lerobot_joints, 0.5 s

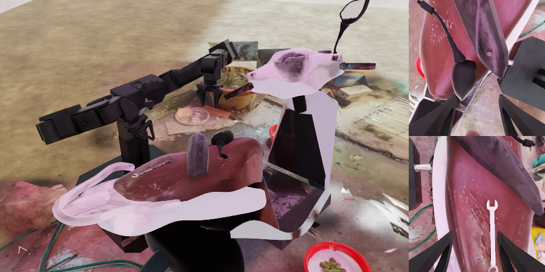R joints -123 58 94 -88 -104 58 78, 528 -258 953, 36 37 -86, 92 -2 38, 57. L joints 127 -27 -97 84 119 -9 -87, 551 58 981, 18 -21 -96, -92 -38 -9, 54. Torso joints 229. Base. Camera 1512 -925 1757, -59 58 -56, 70 71 0
{"right_j1.pos": -123.2, "right_j2.pos": 58.0, "right_j3.pos": 94.0, "right_j4.pos": -88.3, "right_j5.pos": -104.0, "right_j6.pos": 58.5, "right_j7.pos": 78.4, "right_grip.pos": 57, "left_j1.pos": 127.5, "left_j2.pos": -26.7, "left_j3.pos": -97.2, "left_j4.pos": 84.2, "left_j5.pos": 119.0, "left_j6.pos": -9.3, "left_j7.pos": -87.2, "left_grip.pos": 54, "t1.pos": 229.1, "forward.pos": 0.0, "left.pos": 0.0, "turn_left.pos": 0.0}

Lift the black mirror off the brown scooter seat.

{"right_j1.pos": -126.0, "right_j2.pos": 52.5, "right_j3.pos": 107.9, "right_j4.pos": -71.5, "right_j5.pos": -111.1, "right_j6.pos": 71.6, "right_j7.pos": 81.6, "right_grip.pos": 45, "left_j1.pos": 124.1, "left_j2.pos": -20.5, "left_j3.pos": -104.1, "left_j4.pos": 77.8, "left_j5.pos": 113.1, "left_j6.pos": 5.2, "left_j7.pos": -71.8, "left_grip.pos": 45, "t1.pos": 229.1, "forward.pos": 0.0, "left.pos": -0.1, "turn_left.pos": -0.1}
